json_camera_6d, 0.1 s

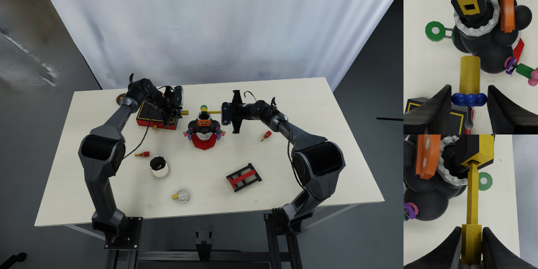R 98 -90 934, -46 -7 89, -1 -100 -8, 18. L -92 -91 939, 51 26 82, 1 95 -31, 32. Camera 934, -1 -53 -85
{"right": {"position": [0.098, -0.090, 0.934], "rotation": [-0.888, 0.044, -0.457, -0.008, -0.997, -0.080], "gripper": 0.018}, "left": {"position": [-0.092, -0.091, 0.939], "rotation": [0.859, -0.161, -0.487, 0.006, 0.952, -0.305], "gripper": 0.032}}

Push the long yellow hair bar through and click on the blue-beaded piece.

{"right": {"position": [0.093, -0.091, 0.934], "rotation": [-0.888, 0.045, -0.457, -0.010, -0.997, -0.078], "gripper": 0.003}, "left": {"position": [-0.092, -0.091, 0.939], "rotation": [0.859, -0.161, -0.487, 0.006, 0.952, -0.306], "gripper": 0.020}}
